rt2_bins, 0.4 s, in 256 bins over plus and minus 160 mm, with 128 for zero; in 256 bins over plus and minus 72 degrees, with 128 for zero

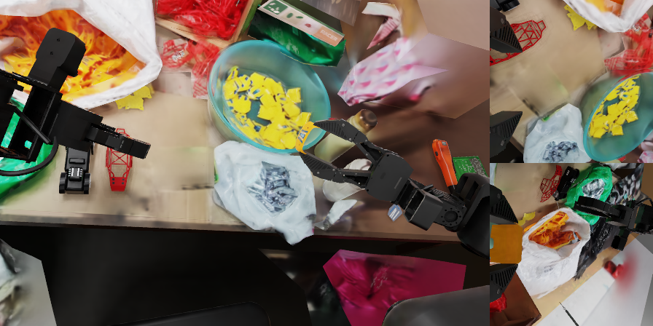R 402 -136 252, 59 78 -23, 64 -28 71, 52. L 440 175 150, 20 -60 -77, -58 -71 40, 76. Camera 144 204 727, 38 -36 -85, -15 -93 33

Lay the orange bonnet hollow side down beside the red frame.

0 131 173 124 142 118 128 231 126 101 156 110 123 107 74
